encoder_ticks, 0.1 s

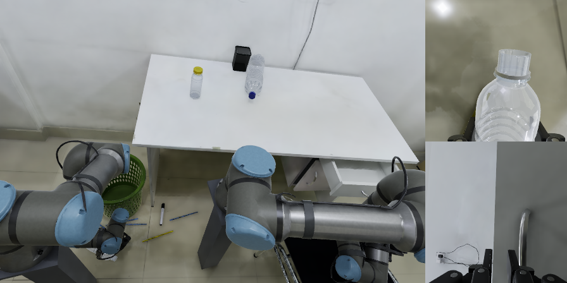R joints -202 -167 -97 -23 205 -13, -121 -888 669, 78 -48 39, 39 -9 -91, 18. L joints -104 -216 -83 13 110 113, 163 221 30, -19 39 -90, -72 56 40, 56. Camera -332 0 1478, 58 -29 -76, -28 -95 15
-256,146,948,1782,4380,1905,18,864,-407,1099,2197,3301,3337,56

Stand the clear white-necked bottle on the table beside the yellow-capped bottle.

-256,146,948,1782,4380,1905,18,863,-405,1092,2209,3299,3337,15
